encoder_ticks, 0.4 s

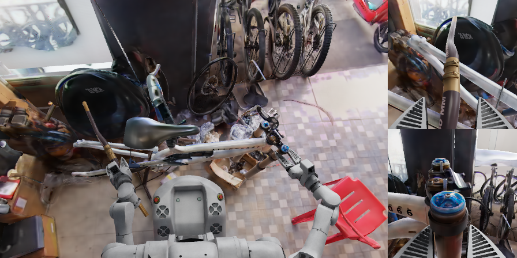R joints -109 -29 38 -85 19 -4 59, 481 -474 1127, 85 39 -36, 42 -91 -1, 51. L joints 111 2 -8 -134 -34 51 43, 451 389 1072, 65 39 -65, 53 -85 2, 74. Camera 18 7 2434, 42 -2 -91, -3 -100 1
813,1718,2485,1086,2266,2001,2722,51,3312,2068,1958,524,1658,2628,2536,74

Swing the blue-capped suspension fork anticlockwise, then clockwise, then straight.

808,1719,2484,1080,2266,1998,2718,51,3312,2068,1958,524,1658,2628,2536,74
